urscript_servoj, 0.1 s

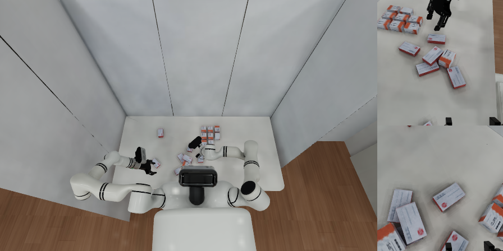R joints 62 100 -145 -90 -137 -72 223, 368 -44 90, 34 12 -93, 65 -75 15, 51. L joints -10 -46 128 97 54 51 -94, 241 267 159, 11 -53 -84, -98 -20 0, 59. Camera -159 16 1396, 50 2 -87, -1 -100 -2
servoj([1.0826, 1.7438, -2.5343, -1.5638, -2.3866, -1.2514, 3.9002]) # right
rq_move(34) # right
servoj([-0.1667, -0.8040, 2.2415, 1.6866, 0.9501, 0.8847, -1.6364]) # left
rq_move(3) # left

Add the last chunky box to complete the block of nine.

servoj([1.1077, 1.7601, -2.5596, -1.6099, -2.3948, -1.2684, 3.8776]) # right
rq_move(26) # right
rq_move(0) # left
